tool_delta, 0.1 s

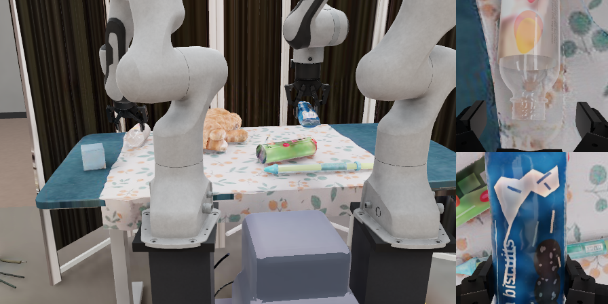R 239 281 1274, 1 100 1, 100 -1 -6, 48. L -352 373 1461, 2 91 41, 100 0 -5, 73. Camera 458, 0 30 95, 100 1 0

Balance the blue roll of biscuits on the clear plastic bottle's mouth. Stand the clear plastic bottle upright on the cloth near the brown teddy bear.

R500500500500500500488 L495495533500501500499
